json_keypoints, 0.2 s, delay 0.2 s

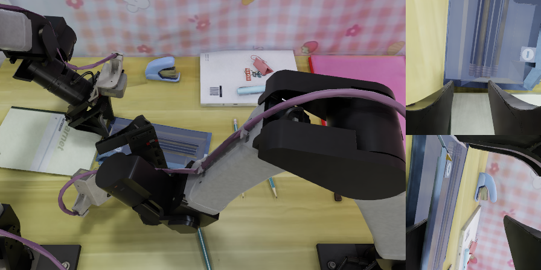R 232 109 50, 84 42 -34, 30 17 94, 86. L 291 196 23, -6 -65 -76, -100 10 0, 42. Camera -141 -5 590, 58 0 -82, 0 -100 0
{"right": {"points": [131.5, 58.6, 91.5, 216.3, 100.0, 0.2, 248.4, 117.7, 100.1]}, "left": {"points": [299.0, 273.2, 114.4, 260.3, 198.6, 23.3, 322.1, 192.6, 23.1]}}

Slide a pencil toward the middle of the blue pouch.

{"right": {"points": [128.7, 60.6, 94.6, 212.3, 104.9, 3.5, 244.1, 122.7, 104.1]}, "left": {"points": [286.5, 272.8, 96.4, 240.5, 204.1, 4.1, 301.9, 197.4, -0.7]}}
